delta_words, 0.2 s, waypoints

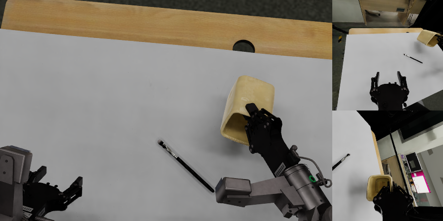R 153 940 276, -39 27 88, 27 -88 39, 8. L -194 971 157, 32 69 65, 94 -16 -29, 67. Camera 1087, 0 96 28, 100 0 0

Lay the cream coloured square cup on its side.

R left 13 down 19 near 27 tipaway 4 ccw 2 tipright 3 close 8 L right 43 up 3 away 25 tipnear 7 cw 3 tipright 7 close 1
